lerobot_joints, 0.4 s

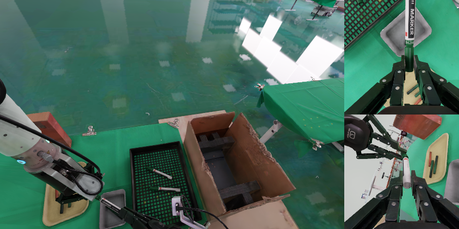R joints 18 -60 -41 59 -11 -54 -1, 319 32 211, 58 81 -9, 26 -29 -92, 13. L joints -113 71 100 -58 75 80 1, 391 135 212, -10 -14 -98, -81 58 0, 14. Camera 221 -57 778, 63 -18 -75, -19 -98 7
{"right_j1.pos": 17.9, "right_j2.pos": -59.7, "right_j3.pos": -40.6, "right_j4.pos": 58.7, "right_j5.pos": -10.9, "right_j6.pos": -54.3, "right_j7.pos": -0.7, "right_grip.pos": 13, "left_j1.pos": -113.3, "left_j2.pos": 70.7, "left_j3.pos": 99.8, "left_j4.pos": -58.3, "left_j5.pos": 75.0, "left_j6.pos": 79.7, "left_j7.pos": 0.5, "left_grip.pos": 14}

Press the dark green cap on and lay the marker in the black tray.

{"right_j1.pos": 17.9, "right_j2.pos": -59.7, "right_j3.pos": -40.6, "right_j4.pos": 58.7, "right_j5.pos": -10.9, "right_j6.pos": -54.3, "right_j7.pos": -0.7, "right_grip.pos": 0, "left_j1.pos": -111.1, "left_j2.pos": 71.2, "left_j3.pos": 98.0, "left_j4.pos": -49.2, "left_j5.pos": 71.5, "left_j6.pos": 82.3, "left_j7.pos": 9.4, "left_grip.pos": 0}
